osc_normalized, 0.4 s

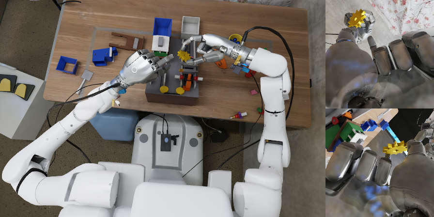R 442 -18 365, -39 77 -51, -92 -34 19, 44, tips -65 -135 237, -63 -192 239, -29 -143 139, -8 -144 134, 11 -149 126. L 407 45 390, 65 -62 -44, 41 -20 89, 26, tips -63 149 220, -62 183 221, -33 153 124, -12 156 120, 8 161 112. Camera 107 43 1037, 20 2 -98, 8 -100 0

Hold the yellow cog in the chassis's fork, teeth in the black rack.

[-0.045, 0.065, 0.026, 0.041, 0.001, 0.102, 1.00, 0.000, 0.000, 0.000, 0.000, 0.000, 0.000, 0.000, 0.000, 0.000, 0.000, 0.000, 0.000, 0.000, 0.000, 0.000, 0.000, 0.000, 0.000, 0.000, 0.000, 0.000, 0.41, 0.000, 0.000, 0.000, 0.000, 0.000, 0.000, 0.000, 0.000, 0.000, 0.000, 0.000, 0.000, 0.000, 0.000, 0.000]
